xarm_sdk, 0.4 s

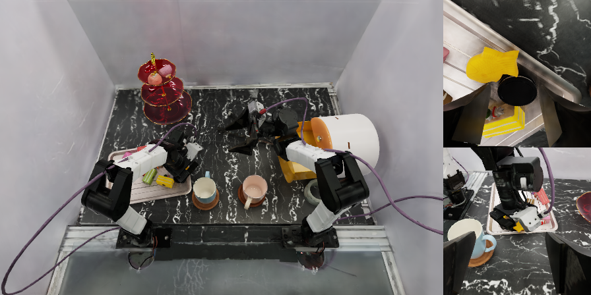R 292 -16 239, -10 99 5, 99 10 -3, 86. L 248 193 19, 18 -16 -97, -67 -74 0, 59. Camera -168 -4 953, 51 2 -86, 0 -100 -2
right.set_servo_cartesian([291.6, -16.3, 239.4, -28.9, -86.8, -55.3])
right.set_gripper_position(775)
left.set_servo_cartesian([248.2, 192.9, 18.7, 180.0, -13.8, -42.1])
left.set_gripper_position(530)

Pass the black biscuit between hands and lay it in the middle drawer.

right.set_gripper_position(776)
left.set_servo_cartesian([248.3, 193.1, 18.7, 180.0, -13.8, -42.0])
left.set_gripper_position(55)
